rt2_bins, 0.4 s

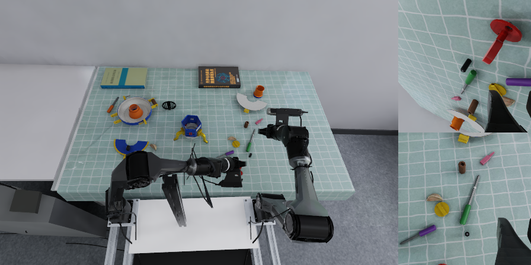R 260 -322 242, 58 -7 -81, -8 -100 3, 21. L 176 -178 107, 43 -48 -77, 17 87 -45, 29. Camera -194 -8 968, 52 -2 -85, -1 -100 2

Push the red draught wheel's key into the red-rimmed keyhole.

0 128 128 128 128 128 129 201 122 118 126 161 101 101 183
